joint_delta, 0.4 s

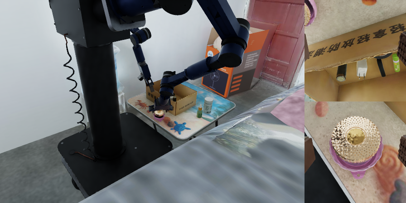R joints -53 81 -75 -11 28 75, 289 -47 64, 36 53 -77, 82 -57 -1, 73. L joints 27 84 -79 133 -60 -76, 321 78 157, 26 -10 -96, 34 94 0, 74. Camera -423 -823 786, 55 65 -53, 76 -65 0

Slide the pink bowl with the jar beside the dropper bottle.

R504546571497474507502 L501506502504496496501
